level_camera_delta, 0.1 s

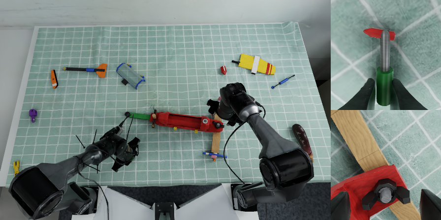R 226 827 281, 8 100 -2, 80 -8 -60, 59. L -137 907 137, 12 99 -6, 57 -2 82, 12. Camera 928, 0 93 36, 100 0 0

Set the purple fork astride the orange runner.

R500500500500500500501 L497507496498501501488
